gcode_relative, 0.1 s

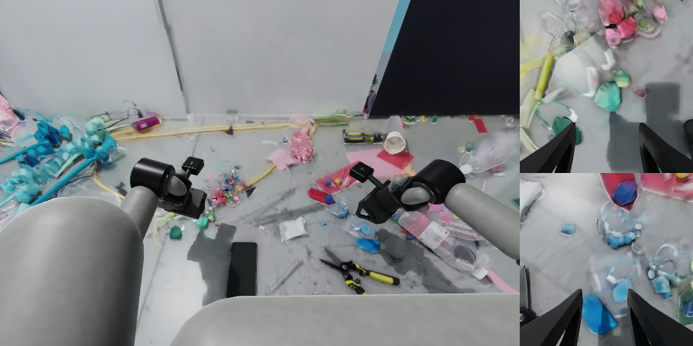R 465 -222 106, 33 22 -92, 63 -77 4, 37. L 480 238 108, 39 -11 -92, -30 -96 -1, 49. Base. Camera 64 60 676, 69 0 -72, -1 -100 0

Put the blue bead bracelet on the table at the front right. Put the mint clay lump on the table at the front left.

T1 G91 G1 X3.9 Y0.2 Z-2.7 A-0.8 B0.3 C3.7 S37.7
T2 G91 G1 X0.6 Y-1.5 Z-4.5 A0.0 B1.0 C-1.8 S50.9
